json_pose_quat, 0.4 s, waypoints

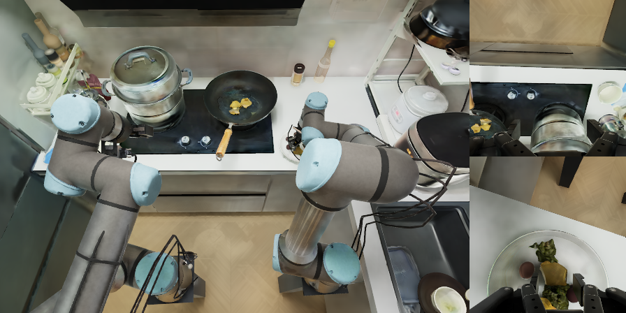R 519 -275 54, 0 0 -100, -26 97 0, 49. L 370 338 412, 46 1 -89, 1 100 2, 88. Camera -97 48 1067, 50 -2 -87, -5 -100 0
{"right": {"position": [0.519, -0.275, 0.054], "rotation": [0.001, -0.131, 0.991, -0.001], "gripper": 0.049}, "left": {"position": [0.370, 0.338, 0.412], "rotation": [0.235, 0.005, 0.972, 0.008], "gripper": 0.088}}

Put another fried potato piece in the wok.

{"right": {"position": [0.517, -0.275, 0.020], "rotation": [0.001, -0.149, 0.989, -0.001], "gripper": 0.050}}
